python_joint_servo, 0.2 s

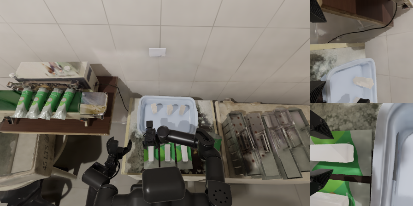R joints -66 -14 91 -84 -154 20 -80, 345 48 63, -11 -2 -99, 2 -100 1, 59. L joints 25 22 19 -161 51 72 22, 375 235 233, 81 -11 -57, -15 -99 -3, 103. Camera 63 18 1340, 46 0 -89, -1 -100 0
right.servo_j([-1.157, -0.241, 1.587, -1.458, -2.686, 0.347, -1.398])
right.gripper.move(0.059)
left.servo_j([0.440, 0.390, 0.338, -2.802, 0.884, 1.253, 0.385])
left.gripper.move(0.103)

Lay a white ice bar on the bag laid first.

right.servo_j([-1.224, -0.326, 1.590, -1.776, -2.623, 0.135, -1.473])
right.gripper.move(0.060)
